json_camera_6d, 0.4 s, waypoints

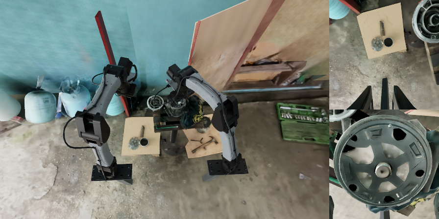R 83 -54 983, -4 41 91, 80 -53 28, 98. L -195 -80 939, 1 30 95, 98 20 -8, 22. Camera 993, 0 -47 -88
{"right": {"position": [0.083, -0.054, 0.983], "rotation": [-0.598, -0.740, 0.307, 0.801, -0.530, 0.279], "gripper": 0.098}, "left": {"position": [-0.195, -0.080, 0.939], "rotation": [0.211, -0.934, 0.287, 0.977, 0.197, -0.076], "gripper": 0.022}}

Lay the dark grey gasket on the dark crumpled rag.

{"right": {"position": [0.083, -0.054, 0.984], "rotation": [-0.598, -0.740, 0.310, 0.801, -0.530, 0.279], "gripper": 0.098}, "left": {"position": [-0.196, -0.091, 0.922], "rotation": [0.204, -0.953, 0.225, 0.978, 0.190, -0.082], "gripper": 0.022}}
